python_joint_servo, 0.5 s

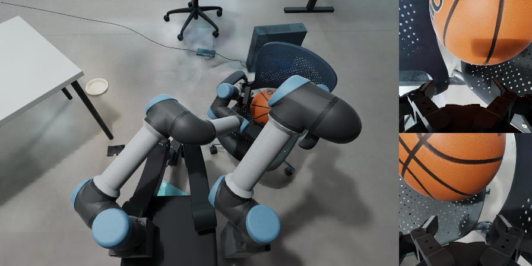R joints -224 -52 103 -156 -80 -82, 606 -587 601, 31 -5 -95, 60 -77 23, 85. L joints -225 -21 60 -176 -94 67, 753 -332 580, 46 -55 -69, -74 19 -65, 85. Camera -123 -32 1622, 51 -2 -86, -3 -100 0
right.servo_j([-3.908, -0.906, 1.790, -2.717, -1.389, -1.431])
right.gripper.move(0.085)
left.servo_j([-3.929, -0.366, 1.055, -3.064, -1.634, 1.174])
left.gripper.move(0.085)

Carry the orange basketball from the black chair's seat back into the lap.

right.servo_j([-3.896, -0.830, 1.743, -2.722, -1.391, -1.569])
left.servo_j([-3.929, -0.273, 0.945, -3.054, -1.653, 1.258])
